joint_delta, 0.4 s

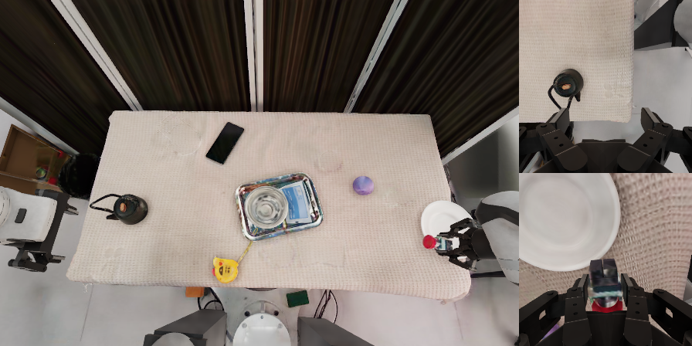R joints -2 7 -36 -146 34 142 -11, 357 -481 92, 9 27 -96, -98 17 -4, 36. L joints 12 -42 19 -152 13 111 65, 279 436 318, 0 0 -100, -100 -2 0, 85. Camera 217 30 897, 37 3 -93, 8 -100 0

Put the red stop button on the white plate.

R462644511649554442523464
